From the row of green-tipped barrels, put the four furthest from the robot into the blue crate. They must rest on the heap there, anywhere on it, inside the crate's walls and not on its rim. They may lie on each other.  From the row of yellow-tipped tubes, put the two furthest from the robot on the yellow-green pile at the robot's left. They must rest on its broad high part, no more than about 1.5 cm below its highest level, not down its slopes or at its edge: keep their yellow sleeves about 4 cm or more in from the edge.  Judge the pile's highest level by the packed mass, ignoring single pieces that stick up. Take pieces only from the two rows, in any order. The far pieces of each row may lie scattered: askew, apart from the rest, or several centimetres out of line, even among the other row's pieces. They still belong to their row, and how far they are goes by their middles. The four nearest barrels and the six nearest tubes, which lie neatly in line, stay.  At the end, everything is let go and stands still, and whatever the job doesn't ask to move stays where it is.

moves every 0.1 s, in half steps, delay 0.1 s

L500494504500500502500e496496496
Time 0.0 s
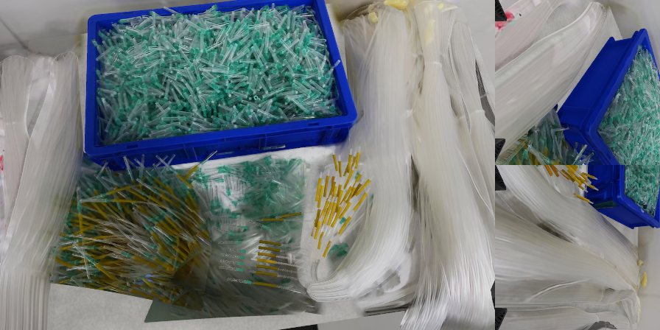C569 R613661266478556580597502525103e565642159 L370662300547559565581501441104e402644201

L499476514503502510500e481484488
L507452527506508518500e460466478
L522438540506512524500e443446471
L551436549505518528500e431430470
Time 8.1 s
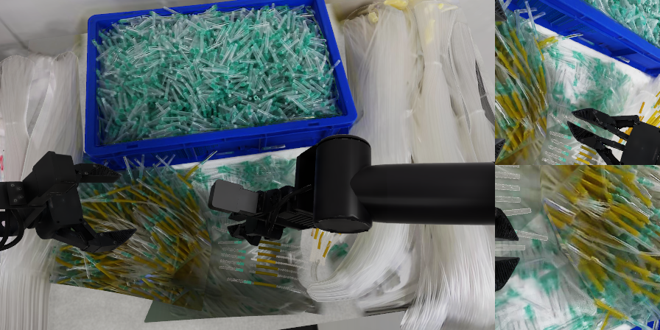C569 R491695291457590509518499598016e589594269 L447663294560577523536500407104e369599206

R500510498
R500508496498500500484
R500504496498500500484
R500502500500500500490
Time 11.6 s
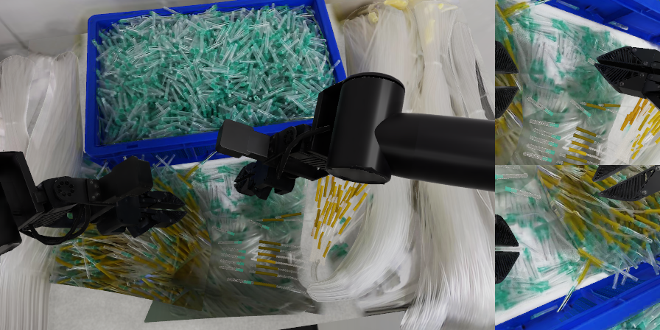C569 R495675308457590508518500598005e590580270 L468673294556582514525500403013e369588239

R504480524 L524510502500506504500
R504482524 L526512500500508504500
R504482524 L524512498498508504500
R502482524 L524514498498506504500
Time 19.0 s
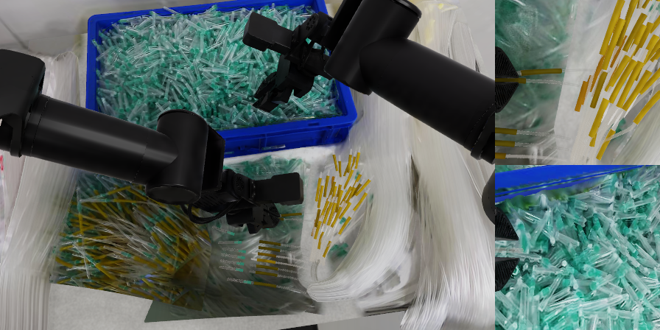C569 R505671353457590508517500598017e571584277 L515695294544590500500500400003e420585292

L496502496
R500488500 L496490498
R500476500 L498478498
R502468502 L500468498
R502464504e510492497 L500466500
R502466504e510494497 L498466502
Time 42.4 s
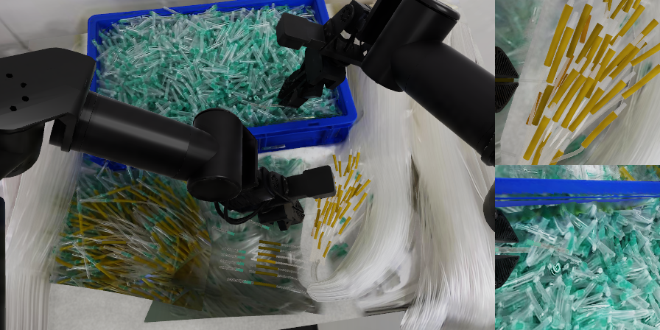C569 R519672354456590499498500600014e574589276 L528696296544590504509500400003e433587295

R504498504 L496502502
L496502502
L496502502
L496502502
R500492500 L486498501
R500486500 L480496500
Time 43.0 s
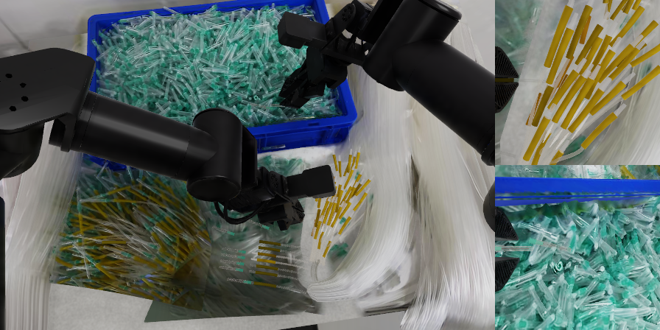C569 R520671354456590499498500600017e574589276 L528696297544590504509500400004e433587295

R502482502 L480494498
R502480504 L478488498
R502476504 L476482498
R502476502 L474482500
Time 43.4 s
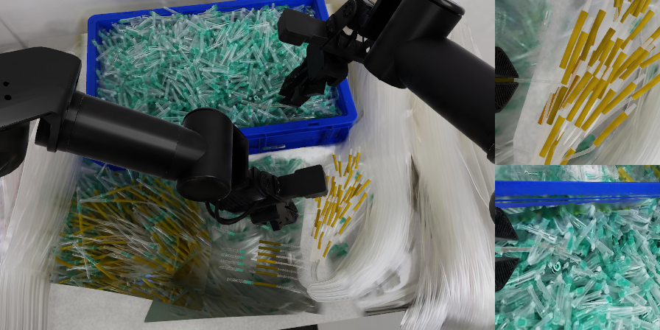C569 R519669354456590500498500600017e575587276 L524695296544590504510499400004e429586294

R502476502 L478478500
R502476502 L482474500
R502476502 L484470500
R502484502 L492480501
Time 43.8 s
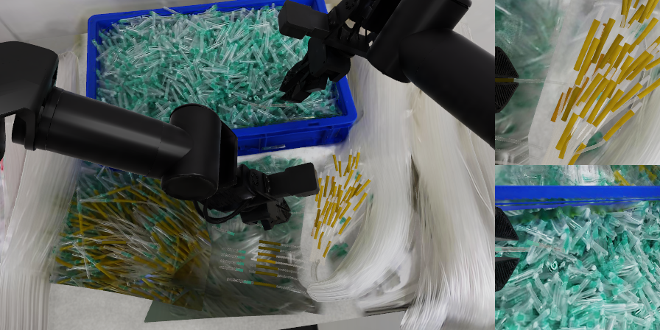C569 R519664354456590500498500600017e575585275 L520690296543590504510500400004e424583293

R502492502 L498490500
L500496498
hold
hold
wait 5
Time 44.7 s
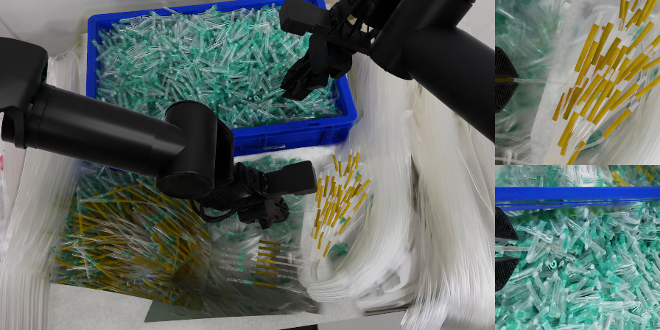C569 R520663354456590500499500600017e577584275 L519689296544590504510500400004e422582293

R497500490 L490496499
R494498480 L478494498
R494496476 L472494499
R494496476500502500500 L470494497
R494498476 L470494497
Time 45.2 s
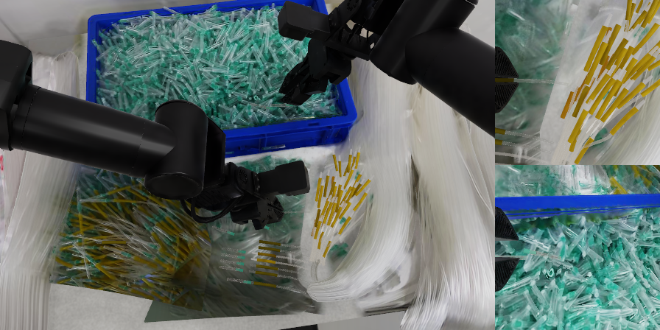C569 R519663350456590500500500600017e580582274 L515688295544590504509500400004e419581292

R494498476500502500500 L470494499502502502497
R494498476500504500500 L470494499
R494498474 L472492497
R494498476502504500500 L472494499
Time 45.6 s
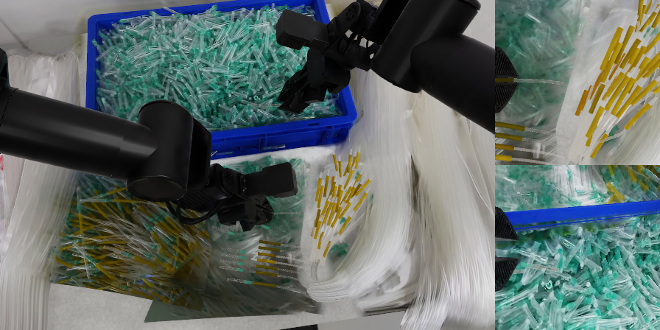C569 R518663346456590501502500600017e584580272 L510686295543590504508501400004e414579290

R494498476 L470494499500502500497
R492498475500504500500 L470494497
R492498477 L470494499
R494500476500504500500 L472494497
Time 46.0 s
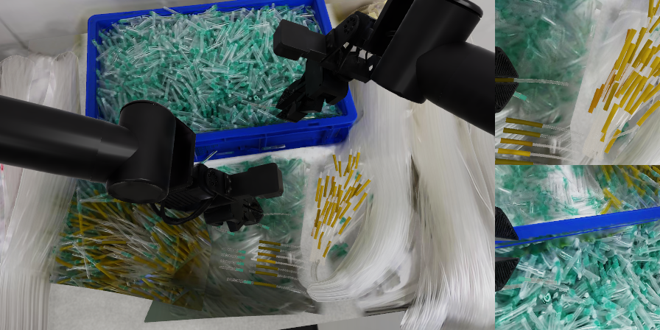C569 R516663340456590502505500600017e588579270 L504685294543590503507500400004e408578287

R494500476 L470492499
R494500476500504500500 L472492497
R492500477 L470494499500502500497
R492500477502504500500 L470494497
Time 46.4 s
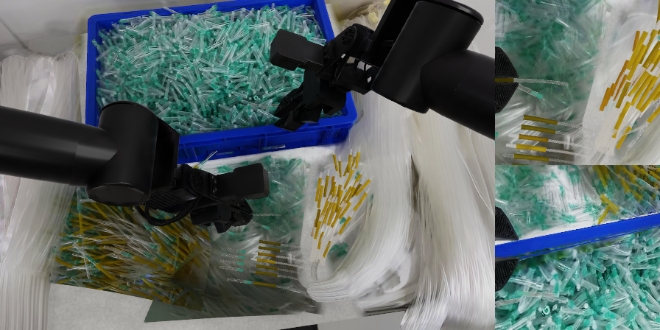C569 R515663336457590504509500600017e591578269 L498683293543590503506500400004e402576284

R492500477 L470494499
R494502474500504500500 L472492499
R494504476 L472492499
R494504476500504500500 L472494499
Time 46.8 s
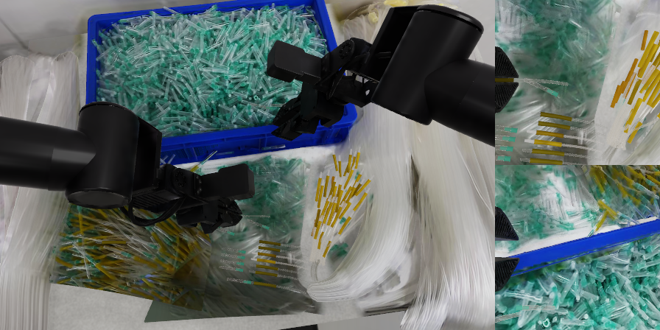C569 R514663332457590505511500599017e594578267 L493682292543590503506500400004e398576281

R494506476 L472494497500502500497
R494508476500504500500 L470494497
R494510476 L472492499
R492512475500504500500 L472492499
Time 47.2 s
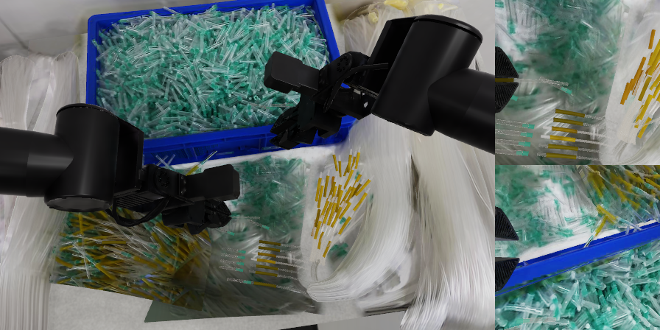C569 R513664327457590507515499599017e596578266 L487680292543590502505500400004e392575276

R494512474 L470492499
R494512474500504500500 L470494499500502500497
R494514478 L472494499
R492514477498504500500 L472494499
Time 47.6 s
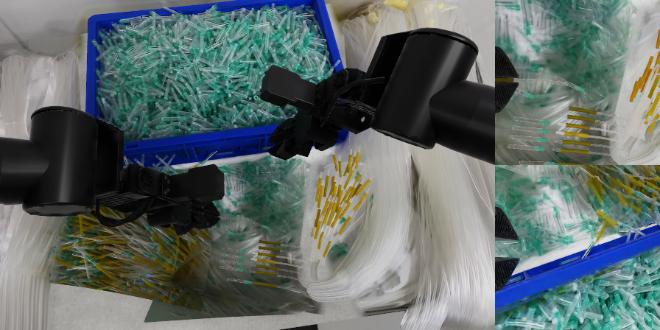C569 R512666323457590509518499598017e597579265 L481679291543590501504500400004e386575270

R494516476 L472494497
R494516478500504500500 L472494497
R494518476 L472494497
R494516476500504500500 L472496499500500500497
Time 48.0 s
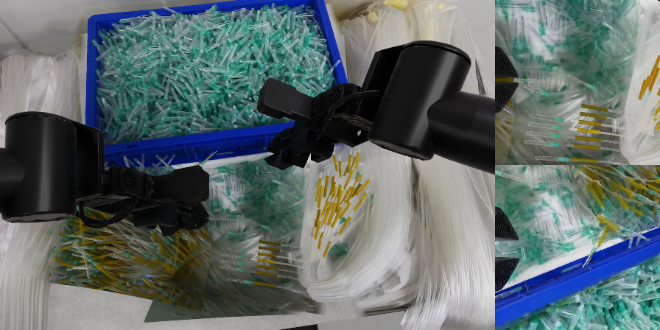C569 R511669319458590510521499598017e598581264 L476678290543590501503500400004e381576264

R494516478 L472496499
R494518478500504500500 L472496499502502500497
R494518478498504500500 L472496497
R496518476498504500500 L472496497
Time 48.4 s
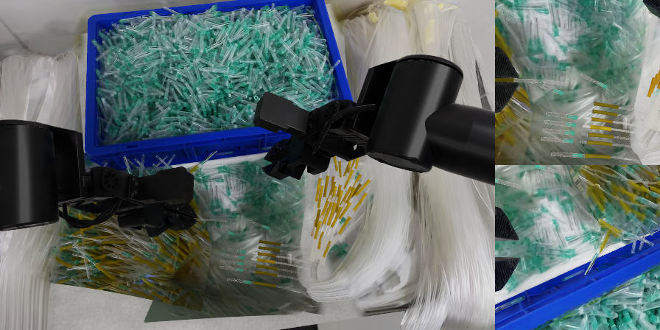C569 R510671315458590511523499597017e599582264 L471677290543590501502500400004e377578258

R494518478500504500500 L472496497
R494518478500504500500 L474496498
R494518478500504500500 L474496496
R496518478500504500500 L472496497500500498497
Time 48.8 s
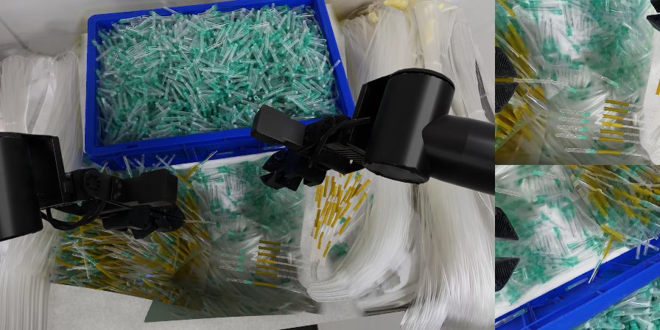C569 R509674311459590513527499596017e600585263 L464676289543590501502501400004e372582249

R494518476498504500500 L472496497
R494518476498504500500 L472498499500500500497
R494518478500504500500 L474498498
R494518478500504500500 L474498496
